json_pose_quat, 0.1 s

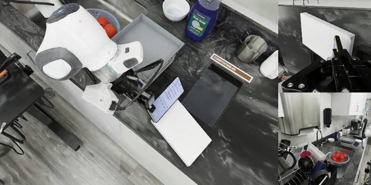R 337 -637 109, 14 -64 -76, 5 77 -64, 12. Camera 135 -717 672, 35 22 -91, 63 -78 6
{"arm": {"position": [0.337, -0.637, 0.109], "rotation": [0.073, -0.002, 0.937, -0.342], "gripper": 0.012}}

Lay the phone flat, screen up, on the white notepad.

{"arm": {"position": [0.325, -0.686, 0.097], "rotation": [0.068, -0.014, 0.905, -0.420], "gripper": 0.000}}
